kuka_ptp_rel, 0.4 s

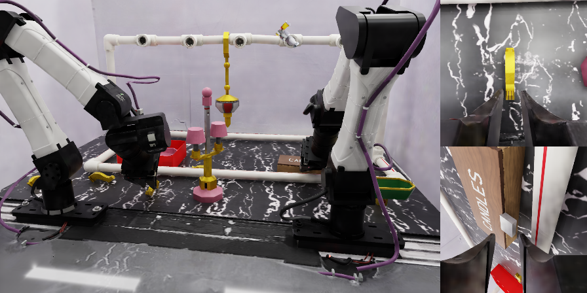R joints 7 73 22 2 6 99, 304 -254 47, 65 -4 -75, -75 7 -66, 32. L joints -83 68 27 -38 -48 -78, 123 141 42, 75 -3 -66, -1 -100 4, 24. Camera -589 -155 383, 94 15 -31, 16 -99 0

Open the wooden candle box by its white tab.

R: PTP_REL {A1 -0.21, A2 4.64, A3 2.69, A4 -0.66, A5 0.15, A6 0.13}
R: GRIP(31.1)
L: PTP_REL {A1 -0.30, A2 0.26, A3 0.08, A4 -0.16, A5 -0.21, A6 -0.61}
L: GRIP(24.8)
